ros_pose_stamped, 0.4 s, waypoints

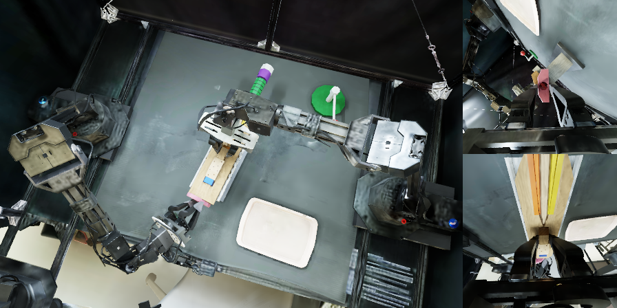R -4 37 143, -23 4 -97, -19 -98 0, 20. L -155 69 120, 80 -51 -32, 13 67 -73, 25. Camera -204 -40 936, 24 7 -97, 26 -97 0
right_pose: {position: {x: -0.0040, y: 0.0374, z: 0.1430}, orientation: {x: -0.988, y: 0.096, z: 0.120, w: 0.009}}
right_gripper: {position: 0.0198}
left_pose: {position: {x: -0.1548, y: 0.0692, z: 0.1200}, orientation: {x: -0.126, y: 0.804, z: -0.386, w: 0.435}}
left_gripper: {position: 0.0246}

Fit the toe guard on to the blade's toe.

right_pose: {position: {x: -0.0062, y: 0.0376, z: 0.1430}, orientation: {x: -0.988, y: 0.094, z: 0.122, w: 0.009}}
right_gripper: {position: 0.0115}
left_pose: {position: {x: -0.1540, y: 0.0715, z: 0.1176}, orientation: {x: -0.199, y: 0.750, z: -0.496, w: 0.391}}
left_gripper: {position: 0.0000}
